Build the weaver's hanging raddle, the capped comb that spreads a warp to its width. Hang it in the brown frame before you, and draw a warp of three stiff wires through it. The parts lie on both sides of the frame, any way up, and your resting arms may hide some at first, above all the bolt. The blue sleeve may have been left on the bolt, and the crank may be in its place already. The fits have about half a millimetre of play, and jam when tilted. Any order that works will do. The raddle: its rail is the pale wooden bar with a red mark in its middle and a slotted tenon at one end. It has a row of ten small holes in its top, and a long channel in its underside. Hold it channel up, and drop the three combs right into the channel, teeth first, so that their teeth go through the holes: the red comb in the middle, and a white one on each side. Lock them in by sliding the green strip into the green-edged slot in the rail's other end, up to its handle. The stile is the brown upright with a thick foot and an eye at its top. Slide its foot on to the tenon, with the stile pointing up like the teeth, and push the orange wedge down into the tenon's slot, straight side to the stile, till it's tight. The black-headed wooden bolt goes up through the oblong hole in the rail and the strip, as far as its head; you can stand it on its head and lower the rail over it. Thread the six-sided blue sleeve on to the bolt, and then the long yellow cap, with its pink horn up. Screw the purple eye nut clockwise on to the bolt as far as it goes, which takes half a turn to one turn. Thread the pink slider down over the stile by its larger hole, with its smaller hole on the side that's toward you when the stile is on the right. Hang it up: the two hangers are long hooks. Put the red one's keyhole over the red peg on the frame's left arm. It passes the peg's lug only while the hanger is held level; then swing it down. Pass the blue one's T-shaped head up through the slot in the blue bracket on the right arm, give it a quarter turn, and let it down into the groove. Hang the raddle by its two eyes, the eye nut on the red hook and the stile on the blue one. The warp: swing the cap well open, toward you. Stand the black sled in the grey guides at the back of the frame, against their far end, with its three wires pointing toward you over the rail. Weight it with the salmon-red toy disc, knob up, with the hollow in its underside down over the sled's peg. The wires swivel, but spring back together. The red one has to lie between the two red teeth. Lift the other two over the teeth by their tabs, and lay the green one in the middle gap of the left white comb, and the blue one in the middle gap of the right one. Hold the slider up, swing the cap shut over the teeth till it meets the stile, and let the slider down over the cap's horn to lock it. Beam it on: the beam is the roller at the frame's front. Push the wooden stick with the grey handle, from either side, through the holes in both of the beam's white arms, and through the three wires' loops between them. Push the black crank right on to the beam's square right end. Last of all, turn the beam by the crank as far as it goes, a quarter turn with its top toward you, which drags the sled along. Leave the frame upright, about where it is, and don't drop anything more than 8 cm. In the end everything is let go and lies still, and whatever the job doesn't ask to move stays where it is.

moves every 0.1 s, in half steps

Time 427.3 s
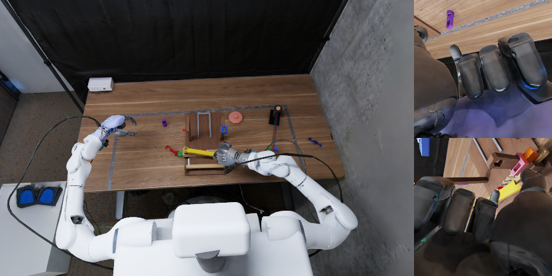C560 R519783398503564577598513485043e617735305 L408773428547587513480496598035e381737295

R509476488485516513500 L531538556490492500500
R510476492485516515500 L531540554494492500500
R510476496485518515500 L536542550496494500500
R514476499485518513500 L534546548496494500500
R516476501487518513500e507492486 L534546548
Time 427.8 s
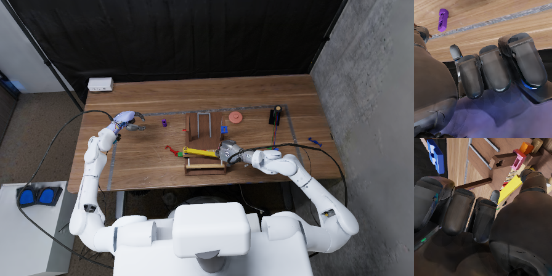C560 R521777396505574567592522469043e618735301 L415783441546588512474500597034e388742307

R518476505487518515500 L534548546498496500500
R520478505487518515500 L534550544498494500500
R526476509489520515500 L534550542
R527474511489520515500 L534552540500496498500
R527476513489520515500 L532552540
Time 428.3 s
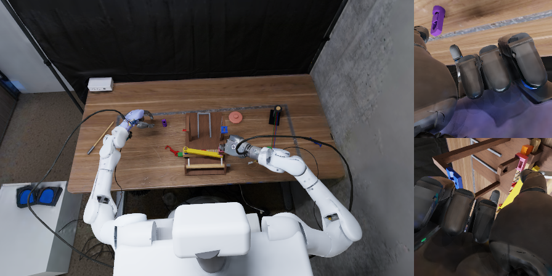C560 R526770398504581558582530452043e619735297 L424795452546588514470500595034e396746317

R531474520489520517500 L534554538500496498500
R535474520491520518500 L532554540500494498500
R537476524493520516500 L532556538
R545474528491520520500 L519534521
R554470535491522524500 L504510506
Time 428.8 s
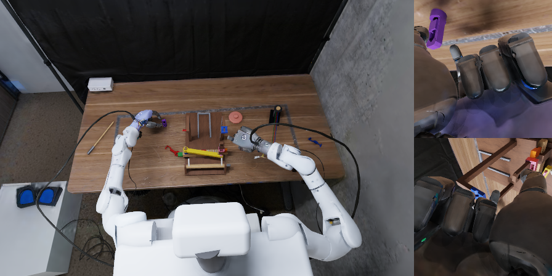C560 R533763402500586551570537439043e618736293 L431806459547587515468501595034e404748325

R548478532493518518500 L496500502
R549482528493516516500
R557478531493516520500
R562478535493518520500
R564482533493516520500
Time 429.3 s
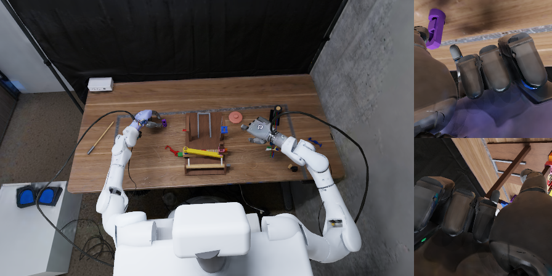C560 R548756411491588546551544426043e618737291 L431806459547587515468501595034e404748325

R567486531491512522500
R573486532491512522500
R549490522493510514500
R549492516491508514500
R561492513487506517500
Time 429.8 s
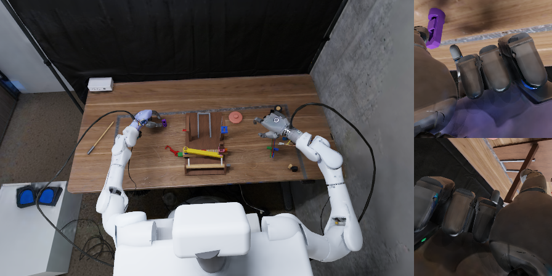C560 R561753416479589540538545419043e619735292 L431806460547587516468501595034e404748326

R579494520485510519500
R578496512481508519500
R572500502479506517500
R562502499481504513500
R540508500488504507500
